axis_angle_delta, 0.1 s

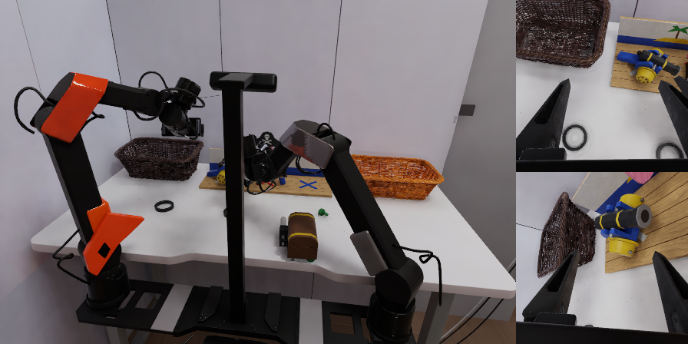R 406 90 96, 84 42 -34, -4 -58 -81, 71. L 339 226 228, 84 15 -52, 17 -99 0, 85. Camera -556 -117 520, 90 13 -41, 14 -99 1

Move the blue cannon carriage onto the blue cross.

right position: 0.9 1.3 -1.7; rotation: 0.48 0.62 -0.62 1.8; gripper: 7.2
left rotation: -0.12 -0.91 0.41 0.1; gripper: 8.4
